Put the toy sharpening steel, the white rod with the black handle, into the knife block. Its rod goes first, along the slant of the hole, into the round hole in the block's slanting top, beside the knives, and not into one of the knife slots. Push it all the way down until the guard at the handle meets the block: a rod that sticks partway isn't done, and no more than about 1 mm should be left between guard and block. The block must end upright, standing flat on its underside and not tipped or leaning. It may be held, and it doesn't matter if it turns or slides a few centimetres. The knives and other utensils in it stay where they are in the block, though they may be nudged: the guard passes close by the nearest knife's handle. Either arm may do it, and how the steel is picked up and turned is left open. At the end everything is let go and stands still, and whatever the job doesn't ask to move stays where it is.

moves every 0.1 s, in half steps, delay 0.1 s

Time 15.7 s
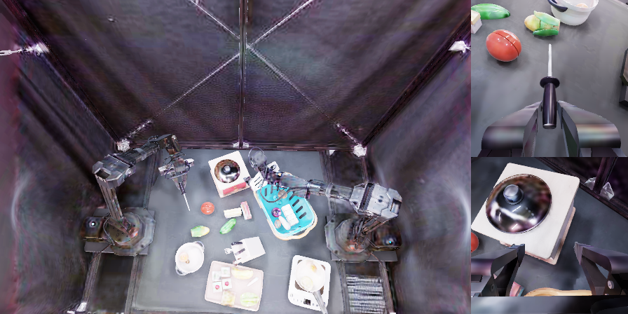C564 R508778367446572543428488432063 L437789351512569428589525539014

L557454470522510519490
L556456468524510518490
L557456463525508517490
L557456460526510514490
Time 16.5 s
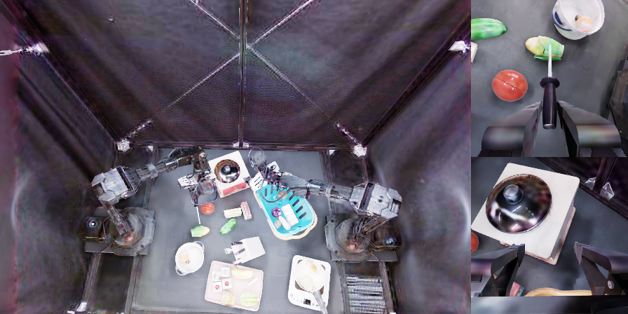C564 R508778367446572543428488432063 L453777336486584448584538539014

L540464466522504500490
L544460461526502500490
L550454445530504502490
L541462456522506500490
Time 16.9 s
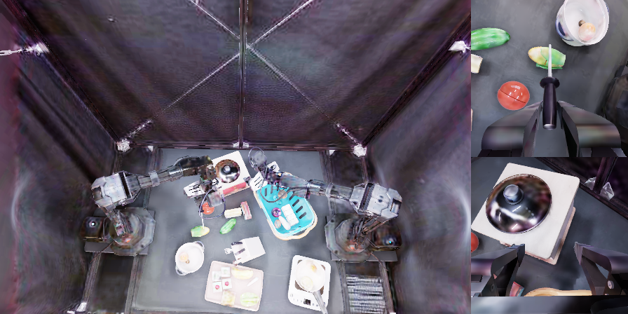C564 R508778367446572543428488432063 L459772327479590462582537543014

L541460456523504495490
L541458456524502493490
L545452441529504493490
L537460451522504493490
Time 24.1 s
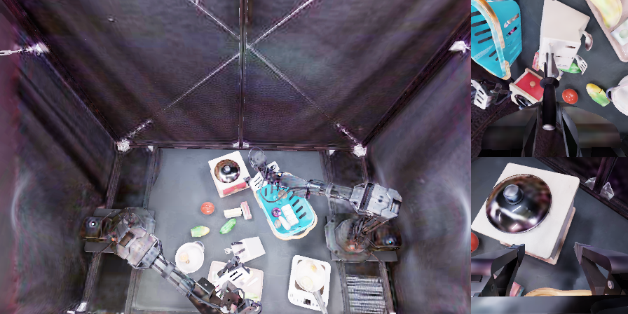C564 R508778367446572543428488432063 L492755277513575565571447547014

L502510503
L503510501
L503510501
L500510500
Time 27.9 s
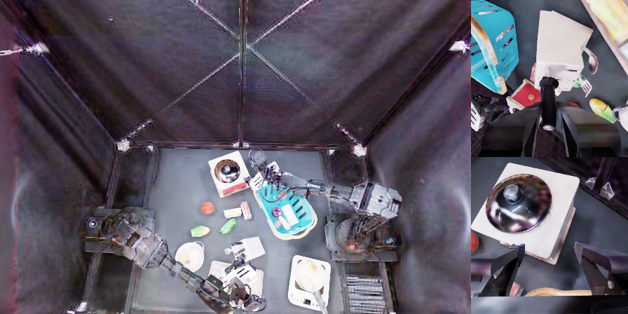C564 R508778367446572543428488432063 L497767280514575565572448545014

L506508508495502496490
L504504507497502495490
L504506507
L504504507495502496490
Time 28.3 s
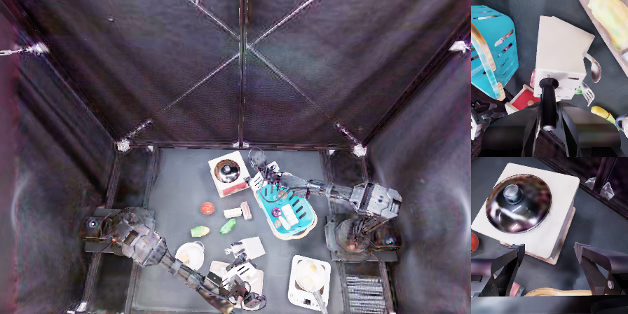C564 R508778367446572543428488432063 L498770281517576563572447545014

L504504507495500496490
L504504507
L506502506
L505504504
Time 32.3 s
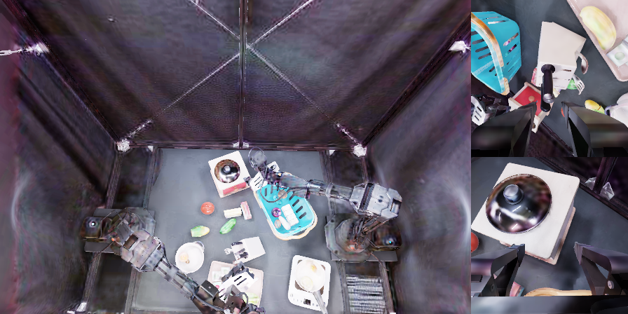C564 R508778367446572543428488432063 L496761272518577561571447546026

L504492499
L504494499
L504494499
L503494501
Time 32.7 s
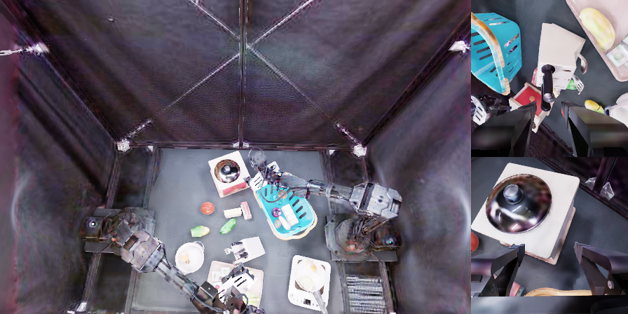C564 R508778367446572543428488432063 L497760272518577561571447546026

L503496501
hold
hold
hold
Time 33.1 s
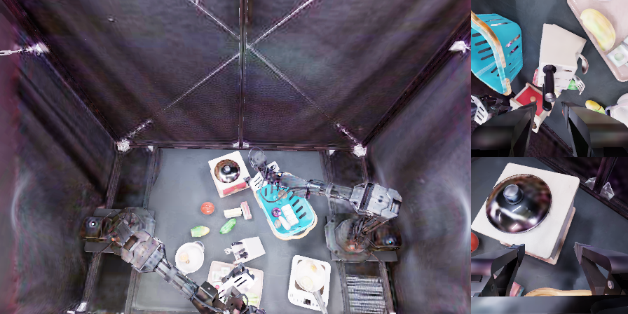C564 R508778367446572543428488432063 L497759272519577561571446546026

hold
hold
hold
hold
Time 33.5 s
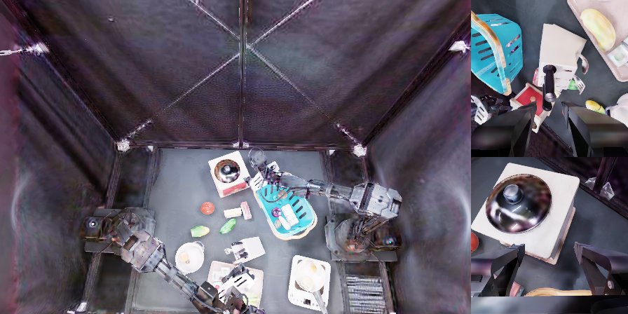C564 R508778367446572543428488432063 L497759272519577561571446546026

hold
hold
hold
hold
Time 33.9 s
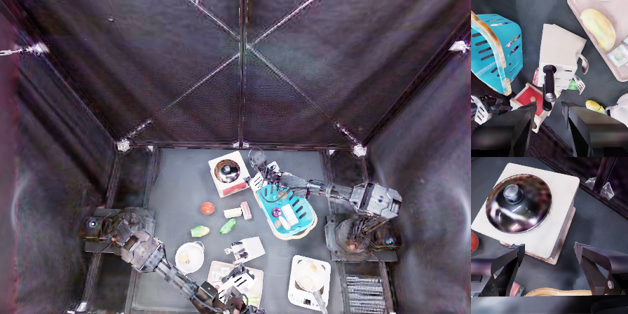C564 R508778367446572543428488432063 L497759272519577561571446546026

hold
hold
hold
hold
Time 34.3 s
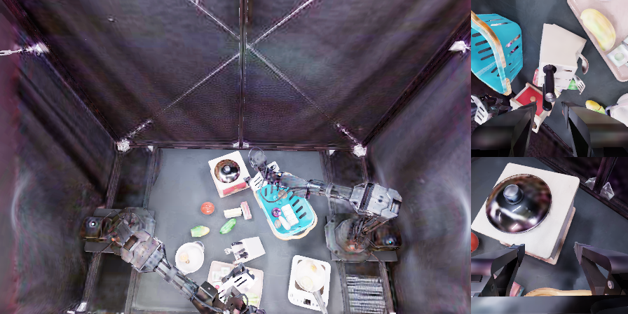C564 R508778367446572543428488432063 L497759272519577561571446546026

done
